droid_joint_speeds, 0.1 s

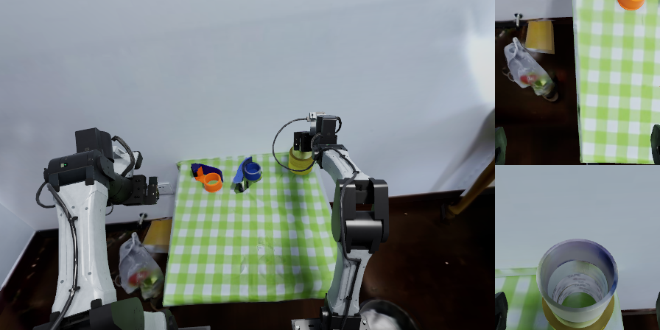R joints -5 113 90 -5 -3 -2, 584 -264 220, 88 -2 -47, -2 -100 0, 97. L joints 14 79 100 -84 5 12, 282 273 316, 45 1 -89, 1 -100 -1, 98. Camera -121 -11 829, 69 -1 -72, -6 -100 -4

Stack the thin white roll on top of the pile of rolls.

[-0.03, -0.44, -0.26, -0.20, -0.02, -0.01, 0.00, 0.00, 0.00, 0.00, 0.00, 0.00, 0.00, 0.00]
